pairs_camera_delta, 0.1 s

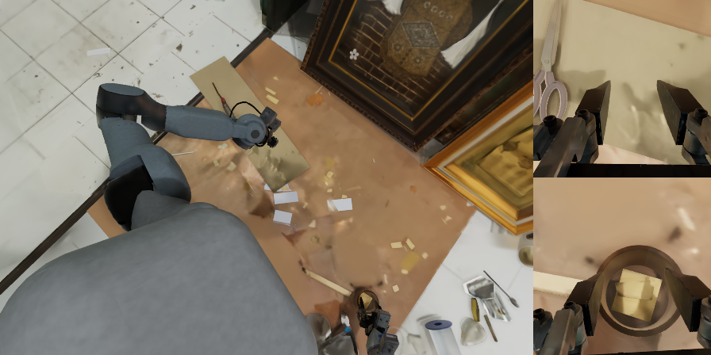R 376 457 1051, 15 -38 91, 97 22 -7, 53. L 19 -153 1155, 23 -2 97, 78 60 -17, 38. Camera 1199, 0 -28 -96

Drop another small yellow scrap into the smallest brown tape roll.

R: position x=-14 y=-64 z=-1 rotation rx=-0.4 ry=-0.8 rz=-1.3 grip=-1 | L: position x=+0 y=+0 z=+0 rotation rx=+0.0 ry=+0.1 rz=+0.0 grip=+1
